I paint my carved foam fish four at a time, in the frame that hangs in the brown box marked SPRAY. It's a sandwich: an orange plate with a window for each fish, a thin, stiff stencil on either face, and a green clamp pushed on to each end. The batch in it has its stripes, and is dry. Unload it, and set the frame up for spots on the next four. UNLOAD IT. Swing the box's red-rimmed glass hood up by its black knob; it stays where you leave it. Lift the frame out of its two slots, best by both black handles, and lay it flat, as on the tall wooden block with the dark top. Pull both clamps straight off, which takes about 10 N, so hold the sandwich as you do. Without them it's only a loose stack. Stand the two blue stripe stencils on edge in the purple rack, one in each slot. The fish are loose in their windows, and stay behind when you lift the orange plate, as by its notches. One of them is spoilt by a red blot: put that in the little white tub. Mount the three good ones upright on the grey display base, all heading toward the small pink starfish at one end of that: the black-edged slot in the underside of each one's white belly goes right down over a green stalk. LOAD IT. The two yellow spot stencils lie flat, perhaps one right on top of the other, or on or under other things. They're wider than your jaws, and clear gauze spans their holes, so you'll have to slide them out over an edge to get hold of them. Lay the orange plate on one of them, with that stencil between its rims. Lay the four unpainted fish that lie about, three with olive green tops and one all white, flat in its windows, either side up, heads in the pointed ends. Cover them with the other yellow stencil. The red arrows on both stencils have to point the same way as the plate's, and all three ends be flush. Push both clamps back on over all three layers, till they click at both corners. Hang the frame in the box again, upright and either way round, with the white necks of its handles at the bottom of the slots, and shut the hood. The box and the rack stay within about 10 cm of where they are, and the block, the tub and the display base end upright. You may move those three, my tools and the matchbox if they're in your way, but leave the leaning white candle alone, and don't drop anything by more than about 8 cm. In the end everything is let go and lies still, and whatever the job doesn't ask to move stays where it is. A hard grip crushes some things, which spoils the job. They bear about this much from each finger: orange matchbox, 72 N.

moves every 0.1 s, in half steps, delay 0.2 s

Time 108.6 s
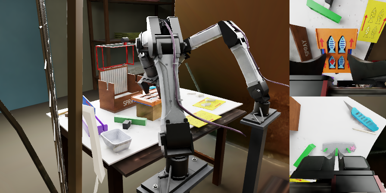C518 R534594584447581525539497592008 L512587505533587537574500433076

R501496510501478503493 L502444501515500503490
R501494510501478503493 L502446501515500503490
R500492512502478504493 L502446501513500501490
R500492512502478504493 L502446501514500500490
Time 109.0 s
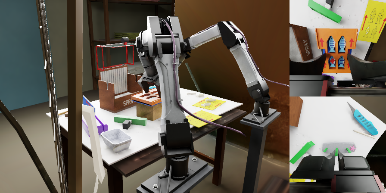C518 R534594584445581520531497595008 L512586505533587538574501433076

R500492512501478503493 L502454501512500500490
R501494510500478504493 L502470501507500500490
R500494512501478506493 L502490501
R502500508500482504493
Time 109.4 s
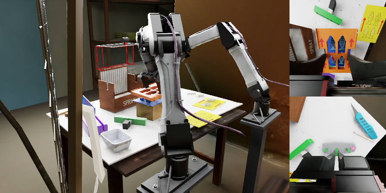C518 R534594585444582514520497598008 L512579505532585543574506433076

R502504508498486503493
R501508506498488503493
R501508506498488503493 L503504499
R504506505496492502493
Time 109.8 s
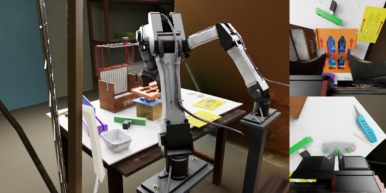C518 R534596586444582510513497599008 L512579505532585543574506433076

R503504507496494502493
R503502507
R501504506
R502502504
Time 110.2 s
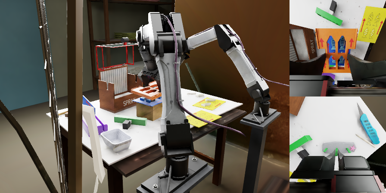C518 R534597586444583507510498599008 L512579505532585543574506433076

R504502505
R504502505
R504502505
R504502505
R504502505
R502502504
hold
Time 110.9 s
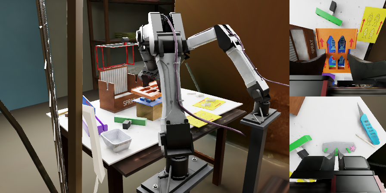C518 R534597587443582507510498600008 L512579505532584543574506433076

hold
hold
hold
hold
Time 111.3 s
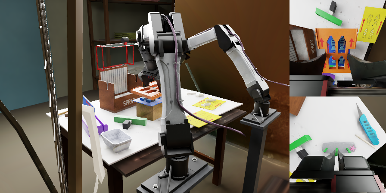C518 R534597587442581506509499600008 L512579505532584543574506433076

R502502497
R504502498
hold
R502502497
R502502497
R501502498
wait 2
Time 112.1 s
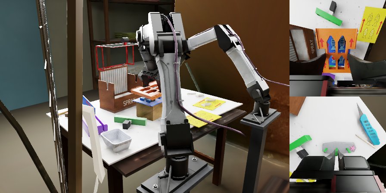C518 R534598587442582506509499600008 L512579505532584543574506433076

R500500500501502498521 L502488497
R500500500501502498521 L503472492
R501500498501502498517 L514458467497498505490
L526448445496498509490
L533440405490496515490
L534436374489494521490
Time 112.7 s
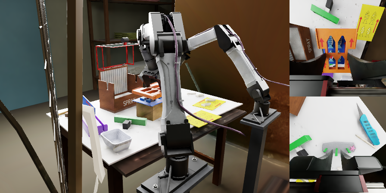C518 R534598587442582506509499600028 L514578501533587538574502432076

R502494501 L516456358485494526490
R504492500 L503482352483498530490
R506490499 L478526357479506532490
R507488497 L464558365477516535490
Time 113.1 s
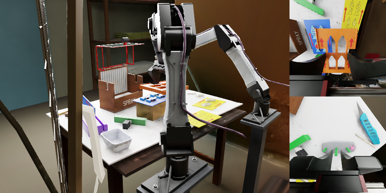C518 R535598587443582507510499600028 L523570477526592528572500431076

R507480497 L449590384478524526490
R509474497 L445606398481532519490
R513466499 L439608447503526495490
R514460500 L435604482522516474490
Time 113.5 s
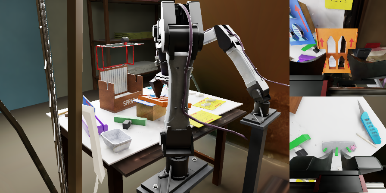C518 R535599586444583506510499600028 L520583456519597512565496424076

R516454501 L444582509536508463490
R519452503 L466564516539508461490
R521452501 L490552515530510472490
R521454501 L505550503515510481490
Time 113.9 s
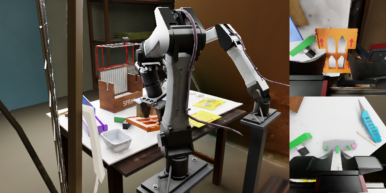C518 R537596586444583506510500599028 L508599456531591526565499424076

R518456502 L512544493503510488490
R516458501 L507538490500504493490
R516458501502496504500 L501530491
R513456501503496507500 L498526492
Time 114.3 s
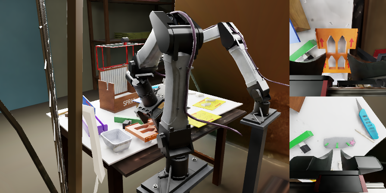C518 R540593586445583506511500599028 L509605458539587530562500421076

R509456504503496507500 L499522490
R505456503505496508500 L498516489
R502456504505496508500 L498514489
R501456503505496508500 L497512491
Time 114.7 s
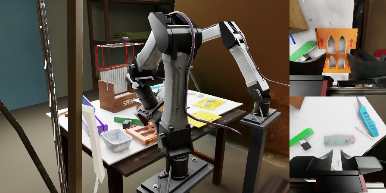C518 R542592585446584505511501599028 L509606458539587531562500421076

R500456504505496508500 L497512491
R498456506506496509500 L497512491
R496456507506498509500 L497510493
R495456508506498509500 L498506496
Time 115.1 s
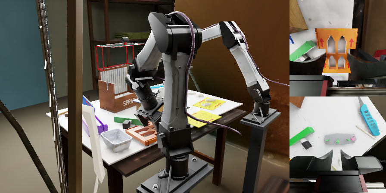C518 R543592585447585504511502599028 L509607457539587530562499421076

R495458508506498509500
R495458508506498509500
R495460508506498509500
R494470506505498508500
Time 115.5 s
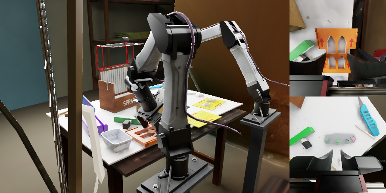C518 R543590585446584505511501599028 L509608457540587530562499421076

R496488502
hold
R500506500
R502506501
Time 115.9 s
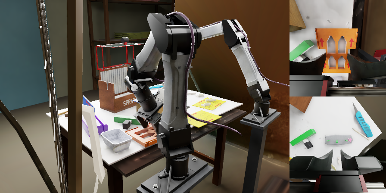C518 R542586586443582506510499600028 L509608457540587530562499421076

R502506501
R500506500
R500506500
R500506500
R500506500
R500506500
R500506500
R500506500
R500506500
R500506500
R500506500
R500506500
R501506498
R501506498 L500500500500500500514
R501506498 L500500500500500500512
R501506498 L500500500500500500510
R501506498
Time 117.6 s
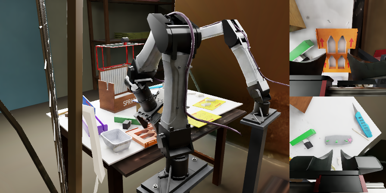C518 R542586586442582507510499600028 L509608457540587530562499421086

R501506498
R501506498
R501506498 L499496502502500501500
R501506498 L498490503505500503500
R501506498 L498480506509500504500
R501506498 L497468508513500506500
R501506498 L494454513518500509500
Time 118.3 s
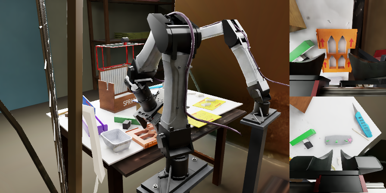C518 R542586586442582507510499600028 L509608457540586531561499421087

R501504498 L492446516522500510500
R501504498 L498432522512498508490
R501504498 L500418529500496504489
R501504498 L500386555492490505482
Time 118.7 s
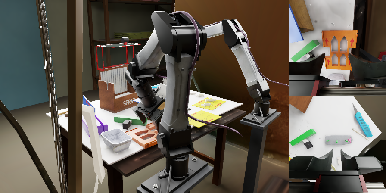C518 R542586586442582507510499600028 L508602458537585537561507421085

L497364582490488508488
L496380609489484510482
L493404629488484511488
L499438642488482511482
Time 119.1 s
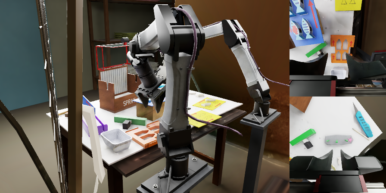C518 R542586586443582506510499600028 L508582469536587533564503423060

L503460650490484512488
L516486648491484513483
L525504649493484515489
L535520627493484515493
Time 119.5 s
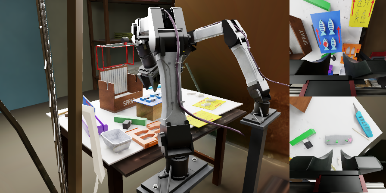C518 R542586586443582506510499600028 L509575492532590530568500426041

L538532608494484513500
L527532565497486512500
L515532536499488509500
L505514515502492508500
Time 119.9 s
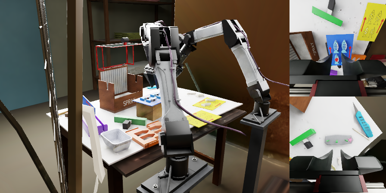C518 R542586586443582506510499600028 L515581514527592527572500430032

L501506506500494507500
L502506497496498507500
L504500498498498506500
L504500500498498506500
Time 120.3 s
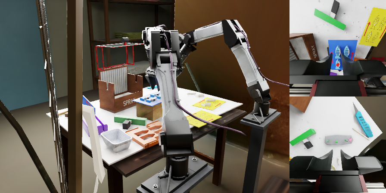C518 R542586586443582506510499600028 L515583516525592529574501432032

L504500498498498506500
L504500500
hold
hold
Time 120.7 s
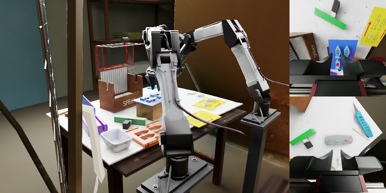C518 R542586586443582506510499600028 L515583516523593529574502433032

hold
hold
hold
L503504502
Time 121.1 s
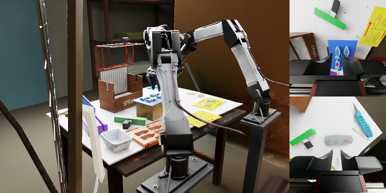C518 R542586586443582506510499600028 L516583516522593529574503433032

L506508502498502499500
L506514502496502500500
L506520502
L505520503496500500500
L503518502
L502520504496500500500
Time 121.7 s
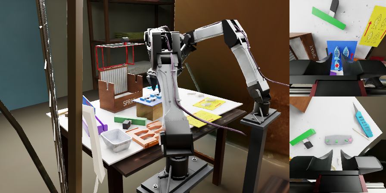C518 R542586586443582506510499600028 L516585516523594527574502433032

L501516503
L501510503
hold
hold
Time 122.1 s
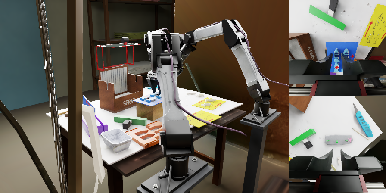C518 R542586586443582506510499600028 L517587516523594525574500433032

hold
L502498501502500501480
L501498503502500501480
L502500501500500500489
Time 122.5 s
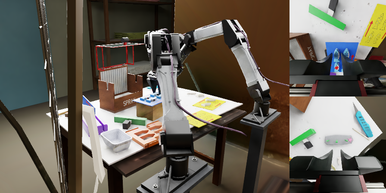C518 R542586586443582506510499600028 L517587516522594525574500433023

L499498502501500498492
L499498502501500498492
L499498502501500498492
L500490500503500499490
L500482500506500499490
L500470500507500500490
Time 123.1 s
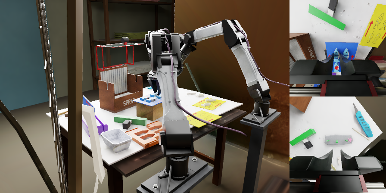C518 R542586586443582506510499600028 L517587516522594525574500433021

L500458500510500499490
L497442491509486494490
L490426482508472488490
L489400469507452478490
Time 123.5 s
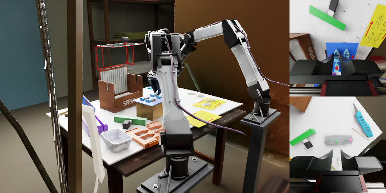C518 R542586586443582506510499600028 L517587516522594525575500434021

L487380458504436472490
L485384445499422464490
L491398444494416458490
L502424442486414455490
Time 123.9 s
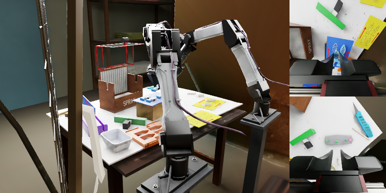C518 R542586586443582506510499600028 L515576512523592532589493456021

L510446440478414453490
L515470440469414452490
L516480442467416452490
R496492483504494498500 L513486447465416454490
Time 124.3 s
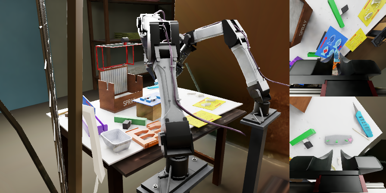C518 R542586586443582506510499600028 L515569506526590534597475492021

R493484467508486495500 L510484452464416456490
R490462434520474491500 L503484459465414458490
R483434408530460491500 L495486463467414459490
R482402377543446489500 L488488466466414461490
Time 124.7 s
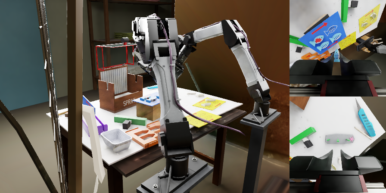C518 R543589583446584504507499600028 L517571499531591527584460538021

R484384363551436490500 L481490474467414462490
R484402352560430484500 L474492481468414465490
R479424348563428479500 L470494483468414465490
R475448351568432472500 L469492485470420469490
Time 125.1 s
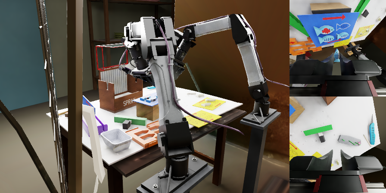C518 R539577557453588504472481594028 L514575494536591522546462580020

R471458357571438472500 L473490487475428472490
R469456363579444477500 L480484490483444479490
R467452367584448485500 L486480489488456482490
R465450373590456494500 L492476490495472490490
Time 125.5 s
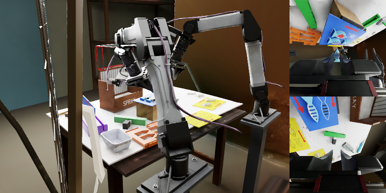C518 R532573526464592514432463564028 L509578492539590520509474596020

R463452376594460501500 L495476492500482493490
R459464383598470514500 L498474492505490496490
R453466384601478527500 L498474492505494496490
R468470403593486534500 L499474490507496497490
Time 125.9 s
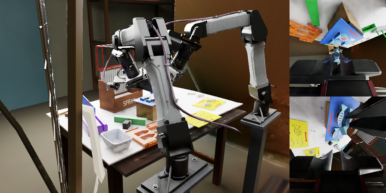C518 R527570502459583537418448525028 L508578492540589520499478598020

R481474419587494535500 L497476491506496499490
R482478476562502526500 L498480492
R477482521540506519500 L499488494
R486480536524506511500
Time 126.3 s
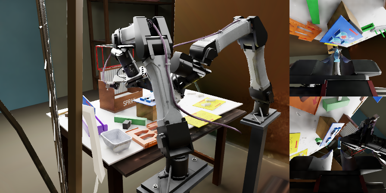C518 R519571479439552560428433486028 L508575492540589523497476597020

R494480532517506504500
R501482517513504501500
R501482510508504503500
R501484510507504504500
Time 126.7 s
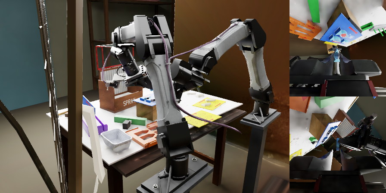C518 R517570483438546564430432481028 L508575491541588523496476597020

R499486509505504503500
R500488507505504503500
R498490506
R498492503
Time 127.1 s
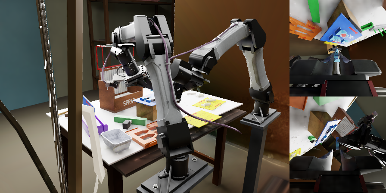C518 R518569483439544566430432480028 L508575491541588523496476597020

R497494501
R498496499
R497496498
R495498497
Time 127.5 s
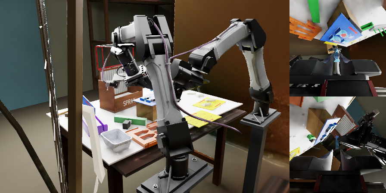C518 R518569484439542567430432480028 L508575491541588523496476597020

R497498498
hold
hold
hold
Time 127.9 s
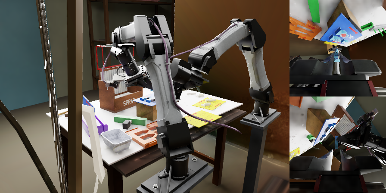C518 R517568484439542567430431480028 L508575491541588523496476597020

R496502502
R494506506
R487510513
R485512516
R489514514
R492520512502496494500
